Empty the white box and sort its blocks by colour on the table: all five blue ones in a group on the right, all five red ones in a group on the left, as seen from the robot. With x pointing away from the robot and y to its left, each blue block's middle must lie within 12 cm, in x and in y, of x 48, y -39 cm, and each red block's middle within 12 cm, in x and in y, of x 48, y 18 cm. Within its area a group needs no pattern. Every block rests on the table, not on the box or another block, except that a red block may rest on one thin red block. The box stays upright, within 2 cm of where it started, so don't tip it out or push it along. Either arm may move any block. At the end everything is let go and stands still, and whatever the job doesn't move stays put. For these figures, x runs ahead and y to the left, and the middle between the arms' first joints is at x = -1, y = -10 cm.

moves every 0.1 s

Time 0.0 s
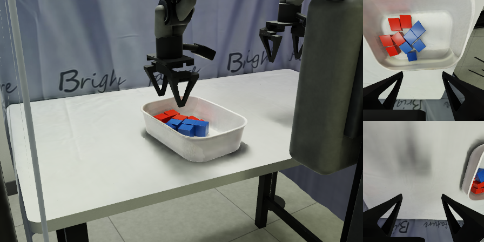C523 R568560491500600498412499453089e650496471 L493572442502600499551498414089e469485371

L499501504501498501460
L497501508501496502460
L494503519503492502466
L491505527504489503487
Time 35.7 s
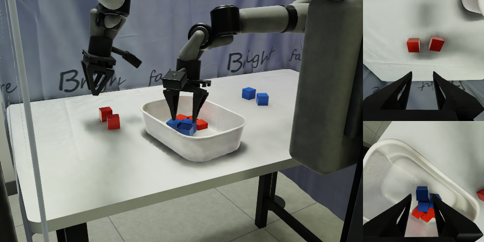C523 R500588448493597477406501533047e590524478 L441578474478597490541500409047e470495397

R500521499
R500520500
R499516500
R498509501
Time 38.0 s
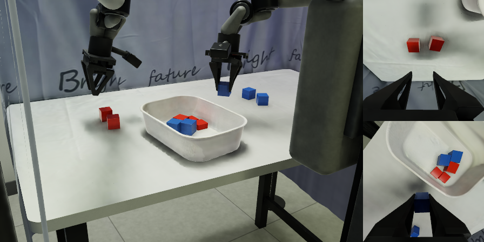C523 R529577477493597478405500531029e621507482 L441578474478597490541500409047e470495397

R551499549
R550501549
R551504549
R551505549
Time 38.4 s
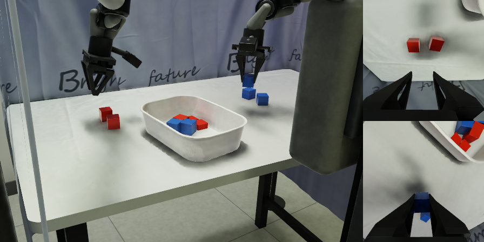C523 R548578496493597478405500531029e633499479 L441578474478597490541500409047e470495397

R549506547
R548508547
R543512542
R540515539
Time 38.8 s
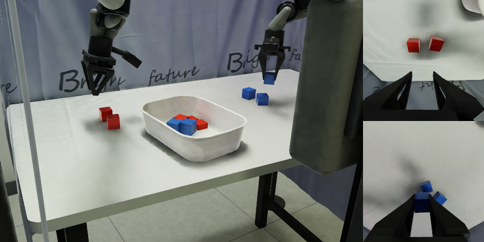C523 R567582515493597478405501532029e638498478 L441578474478597490541500409047e470495397

R527523526
R516529517
R502530503
R495526498e494525500
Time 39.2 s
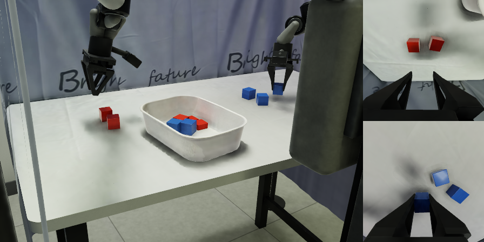C523 R574593521493597477406501533029e636504478 L441578474478597490541500409047e470495397

R495517500e496519500
R497512500
R499505500
R498501500
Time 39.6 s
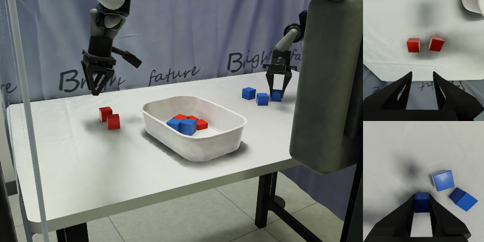C523 R574598521493597477406501533029e635508478 L441578474478597490541500409047e470495397

R498498501
R498498501
R498498501
R498498501
R498498501
R498498501
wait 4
R500500500500500500514
R500500500499500500514
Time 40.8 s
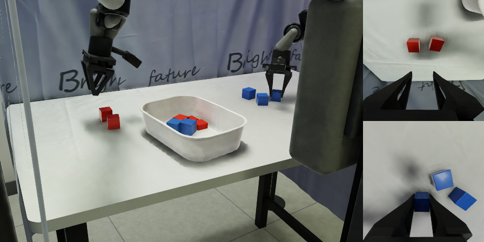C523 R574597521493597477405500533036e635508478 L441578474478597490541500409047e470495397

R500499500500500500512
hold
R502495500
R500489500
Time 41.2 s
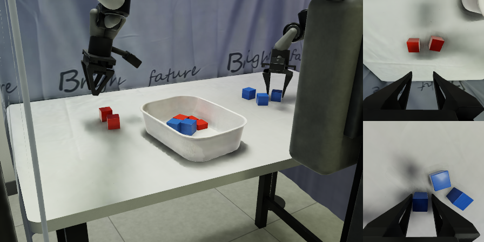C523 R573596521492597477405500532043e636508478 L441578474478597490541500409047e470495397

R497477498
R495468495500499500500
R481470480502491500500
R469475469504486500500
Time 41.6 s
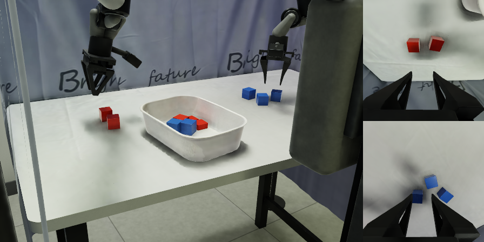C523 R567585516493597479403498526043e637502478 L441578474478597490541500409047e470495397

R457483458505476502500
R454487458507470503500
R450490456508466503500
R449491454509466504500
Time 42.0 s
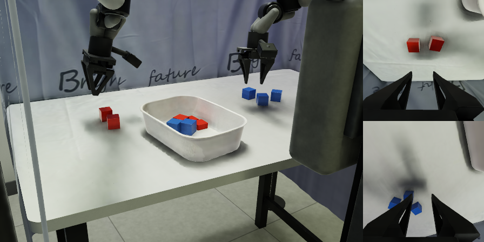C523 R548580500496599487401494485043e631505480 L441578474478597490541500409047e470495397

R448493454509466504500
R449495454508465504500
R447496454509465504500
R447496453509465504500
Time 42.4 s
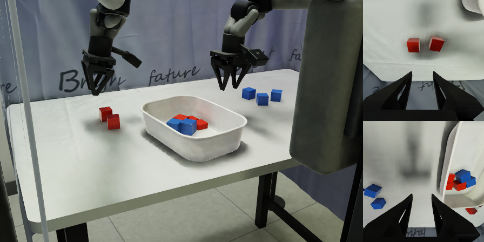C523 R528579481495600497421494439043e616512483 L441578474478597490541500409047e470495397

R448498454508466504500
R448499456508468504500
R453501460507475503500e446502497
R457502463506480503500e450497495
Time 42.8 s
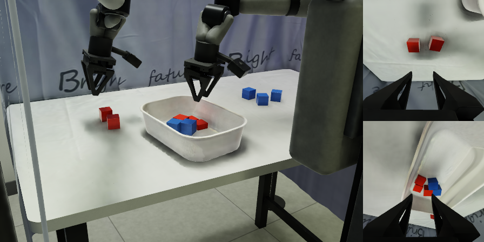C523 R509579464490599503451498413043e596518482 L441578474478597490541500409047e470495397

R470508477504489502500
R482516486502495501500
R495519492
R502519496
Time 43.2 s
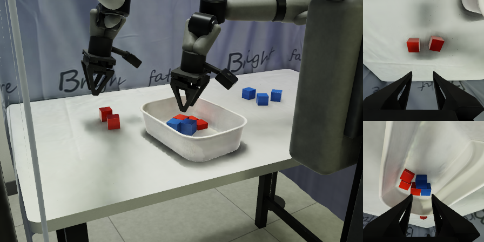C523 R502584459488599505457500410043e588520480 L441578474478597490541500409047e470495397

R502510499
R501505499
R501501498
R501502498
R501502499
R501502499
R501502499
hold
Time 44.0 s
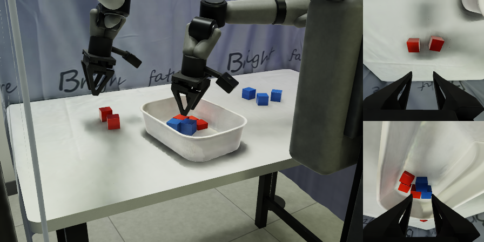C523 R503586459488599505458500409043e588521479 L441578474478597490541500409047e470495397

hold
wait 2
R500504500500501500500
R501509501
R501516501
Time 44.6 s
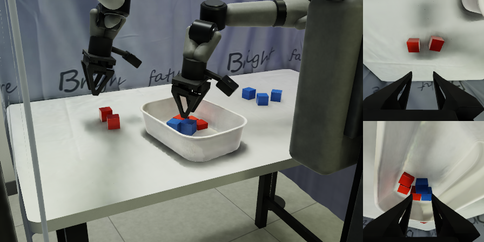C523 R503588460488599506457500410043e588522479 L441578474478597490541500409047e470495397

R501521501499501500500
R500519499
R500515498
R499508499
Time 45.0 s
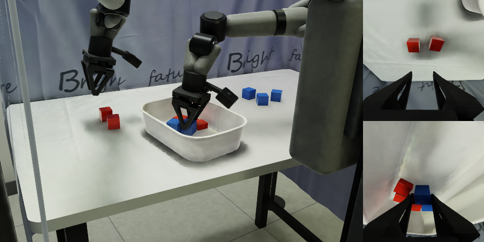C523 R503595460489599505457499410043e588526477 L441578474478597490541500409047e470495397

R499505500
R499503500500501500475
R499501500500501500475
R499500500500500500487
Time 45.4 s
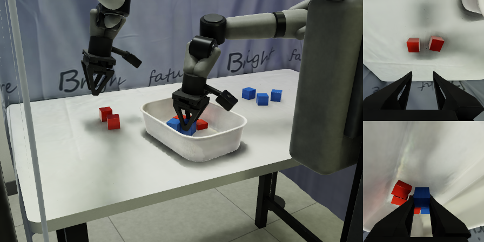C523 R503597459489599505457499410029e588527477 L441578474478597490541500409047e470495397

R500500501500500500489
R500500502501501500489
R500500502501501500489
R500494501
R500488501
R501473502 L504500500501498499500
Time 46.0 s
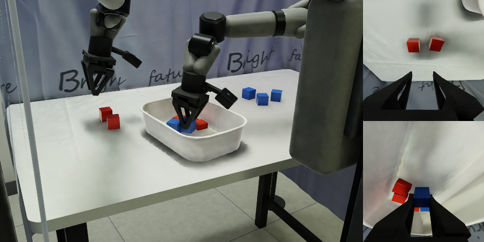C523 R503594459489599505457499410029e588525478 L441578474478597490541500409047e470495397

R502461504 L509500500502497497500
R515457522500504500490 L519499499505493494500
R526458536500507500490 L526499498506490493500
R538469555502512499490 L534500497508488492500
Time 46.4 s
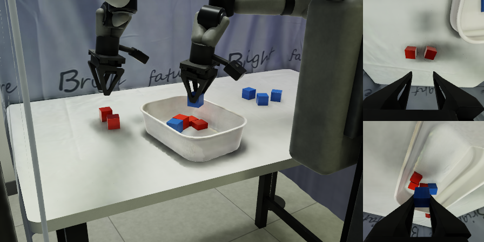C523 R509578467489599505452499412029e596515483 L450578473487599494551502414047e470495394

R543478558502514499490 L541499497509487491500
R546487557500515499490 L548499495509486490500
R546492557500517500490 L550500494508486490500
R546496557500517500490 L553501494508486490500
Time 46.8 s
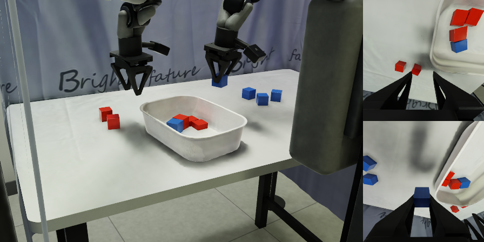C523 R527574490491599508435500424029e613507485 L470577472501600506567503426047e468497389

R546499556500517500490 L555502494508486490500
R546505555499517500490 L553504494507488491500
R548509555499516499490 L551507493506489492500
R548514555500516499490 L543510493505491493500
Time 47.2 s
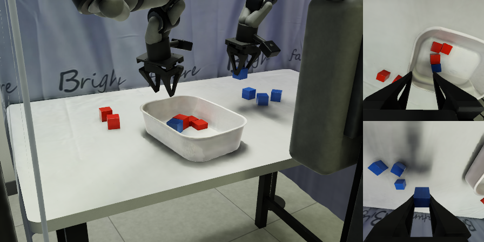C523 R544576511492599509420499441029e624503483 L490578469511598517579502439047e469508385

R546516554500516500490 L539512494504493494500
R542520549500516500490 L526516497502496496500
R539523545500516499490 L516519499e505513502
R530527534500512500490 L505516501e502502503
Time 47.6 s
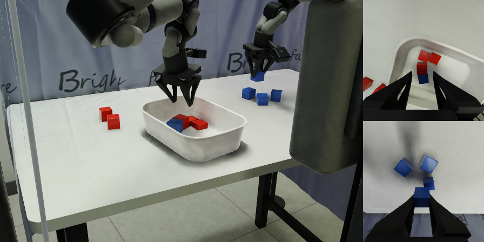C523 R561584531495599512408501460029e628505482 L500584467515597519582499443047e471518384

R523528528500510500490 L500511501
R510528513499505501490 L499503504
R502526505499503501490 L500502503
R498519501 L500501502
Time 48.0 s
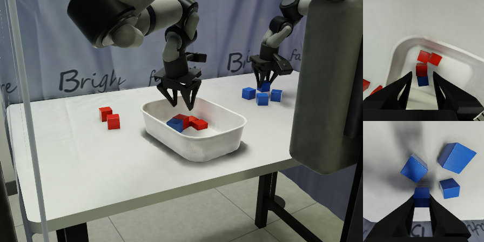C523 R567595537497599512406501467029e626511482 L500586468515597520582499443047e471518384

R497513501e496514498 Le498493503
R497504502e498509499 Le498493503
L497500502
L497500502
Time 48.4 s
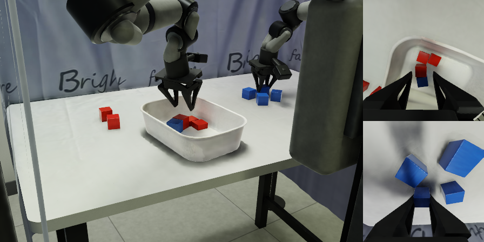C523 R566598537496599511405500468029e625514481 L500586468515597520582499443047e471516385

R498498500 L498500501
R498498500
hold
hold
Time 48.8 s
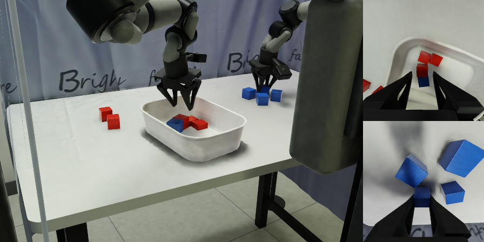C523 R567598537496599511405500468029e625514481 L500586468515597520582500443047e471516385

hold
hold
hold
hold
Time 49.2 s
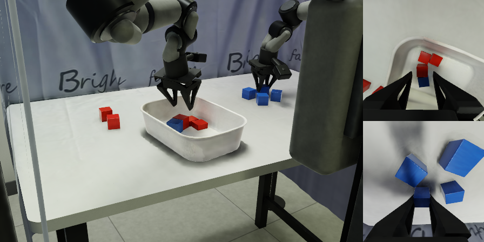C523 R566597537496599512405500468029e625514481 L500586468515597520582500443047e471516385

R500499500500500500519 L499505499
R500499500500500500519 L498509499
R500500500500500500515 L498517498
L499521499
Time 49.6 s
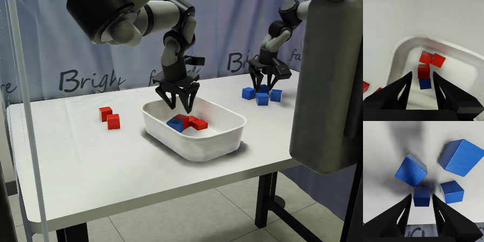C523 R566597537496599512405500468047e625514481 L498590469514597521582500443047e471517385

L500521498
L503517500
L502511501
L501508500
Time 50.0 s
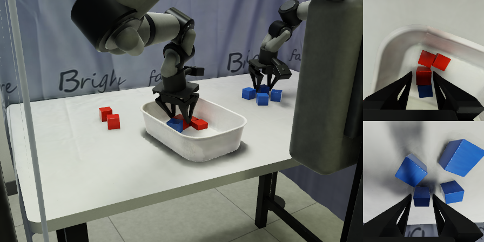C523 R566597537496599512405500468047e625514481 L498595468515597520582499443047e472519385

L501505500500501500471e500498502
L500503500500501501471
R501494500 L501501499500501500483
R500489500 L500499500500500500490
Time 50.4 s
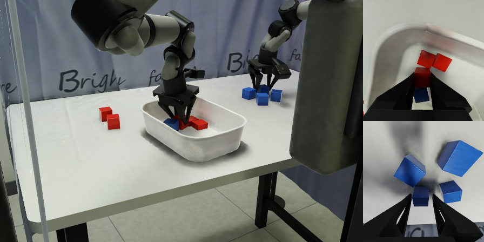C523 R565596537496599511405499467047e625514482 L499597468515597520582500442029e472519385

R495478495500498500500 L501500499500500500490
R493471492500497499500 L501500499500500500490
R481471478500494499500 L501494500
R471474468500492499500 L500488500
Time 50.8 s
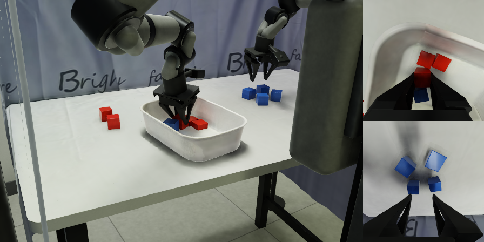C523 R560586531496599511408500462047e626508482 L499596468515597520582499442029e472518385

R463481458499489499500 L499474500
R460484457499487498500 L495462500500501500490
R455488453498486499500 L473457500500505501490
R452489451498485499500 L455460497500509501490
